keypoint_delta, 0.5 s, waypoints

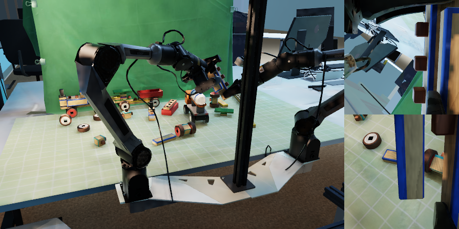R 207 296 979, -77 58 26, 46 22 86, 31. L 133 225 975, 54 41 73, -78 58 25, 31. Camera 499, 0 36 93, 100 0 0

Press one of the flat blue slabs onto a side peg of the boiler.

R500497500503501512492495491 L505503501512494496493507501
